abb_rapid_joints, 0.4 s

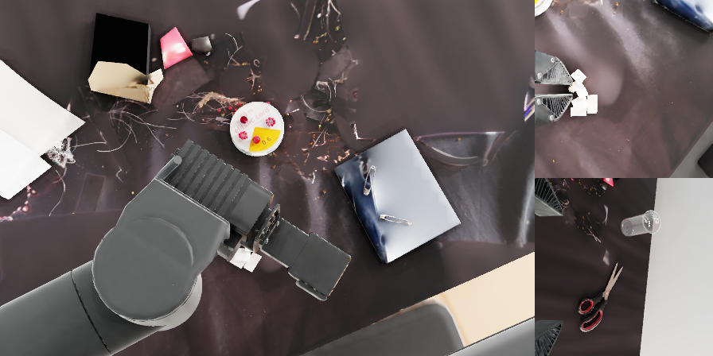R joints 26 -13 -31 -155 -4 72 43, 369 -318 216, 76 25 -59, 30 -95 -2, 108. L joints -41 35 -85 -116 -49 30 -85, 285 54 13, 0 0 -100, -64 76 0, 13. Camera 162 52 850, 20 -6 -98, -30 -95 0
T_ROB_R: MoveAbsJ [26.1,-12.7,-30.6,-155.4,-3.8,71.7,42.8], vmax, fine, tool0;
T_ROB_R: g_MoveTo 108.0;
T_ROB_L: MoveAbsJ [-41.3,35.5,-84.6,-115.8,-49.2,29.7,-85.1], vmax, fine, tool0;
T_ROB_L: g_MoveTo 13.4;

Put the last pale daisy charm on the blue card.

T_ROB_L: MoveAbsJ [-41.0,34.6,-85.5,-116.2,-50.1,30.8,-85.5], vmax, fine, tool0;
T_ROB_L: g_MoveTo 14.3;
